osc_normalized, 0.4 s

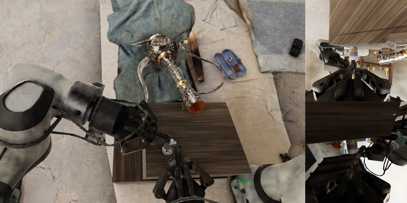R 70 -99 427, 93 17 32, -18 98 2, 7. L 102 -78 393, -36 -92 -14, 93 -36 -4, 6. Camera -1 -2 885, 37 -10 -92, -4 -100 9

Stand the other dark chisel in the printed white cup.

[-0.003, -0.003, -0.061, 0.008, -0.004, 0.001, 1.00, 0.000, 0.000, 0.000, 0.000, 0.000, 0.000, 0.99]
